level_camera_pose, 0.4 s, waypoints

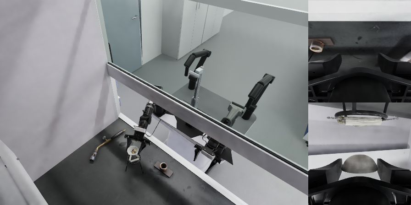R -121 947 592, -30 13 -95, 96 4 -29, 66. L 278 1002 538, -38 81 -44, 75 0 -66, 83. Camera 1155, 0 69 73, 100 0 0
R470737398470513405596504471066 L570751384462581456575500434083

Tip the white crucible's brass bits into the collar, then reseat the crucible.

R482739398480532407597518486061 L570751385461581456575500434083
